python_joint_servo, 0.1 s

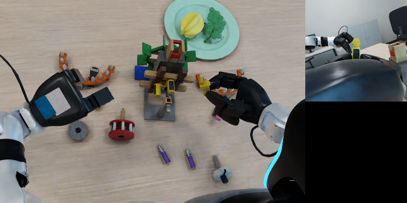R joints -30 -26 1 -38 61 67 -35, 266 -20 214, 17 98 12, 95 -13 -29, 14, tips -33 75 131, -33 95 124, -59 42 53. L joints -27 68 -12 25 78 -52 87, 256 207 184, 35 -59 -73, -1 -78 62, 27, tips 25 66 118, 26 100 121, 54 44 49. Camera 6 210 728, 41 -20 -89, -6 -98 19
right.servo_j([-0.524, -0.449, 0.011, -0.661, 1.063, 1.176, -0.616])
right.gripper.move(0.014)
right.move_thumb(-0.033, 0.075, 0.131)
right.move_index(-0.033, 0.095, 0.124)
right.move_middle(-0.059, 0.042, 0.053)
left.servo_j([-0.463, 1.183, -0.213, 0.443, 1.354, -0.908, 1.512])
left.gripper.move(0.027)
left.move_thumb(0.025, 0.066, 0.118)
left.move_index(0.026, 0.100, 0.121)
left.move_middle(0.054, 0.044, 0.049)

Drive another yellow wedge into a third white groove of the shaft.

right.servo_j([-0.508, -0.352, -0.023, -0.548, 1.171, 1.255, -0.699])
right.gripper.move(0.000)
left.gripper.move(0.032)
left.move_thumb(0.025, 0.067, 0.118)
